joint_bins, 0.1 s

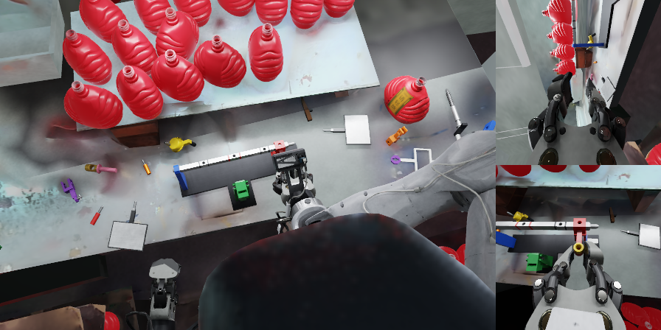R joints -1 -59 -44 -114 70 50 -71, 433 -131 127, 86 1 -50, 0 -100 -2, 17. L joints 65 -28 10 -120 160 33 -68, 272 186 151, 95 -26 -17, -17 2 -98, 23. Camera 163 35 1042, 31 -8 -95, -26 -97 0

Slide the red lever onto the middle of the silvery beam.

127 126 129 129 130 129 126 0 128 128 128 128 128 128 128 51
